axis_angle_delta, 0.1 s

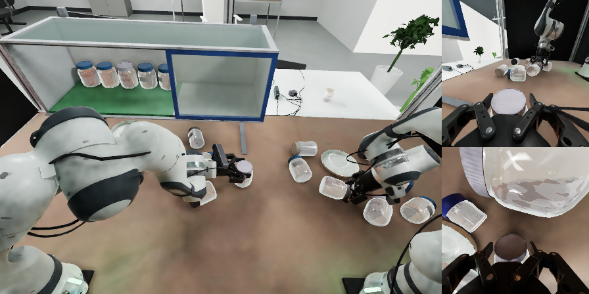R 380 -536 38, 18 30 -94, -90 43 -3, 88. L 454 -97 102, 26 -94 -24, -96 -26 0, 87. Camera -144 34 822, 71 -1 -71, 2 -100 3

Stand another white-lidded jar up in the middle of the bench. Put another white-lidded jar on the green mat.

right position: 0.0 -0.1 -0.7; rotation: -0.81 0.52 0.29 0.9
left position: 0.4 0.1 0.0; rotation: 0.49 0.10 0.87 0.6; gripper: 8.8
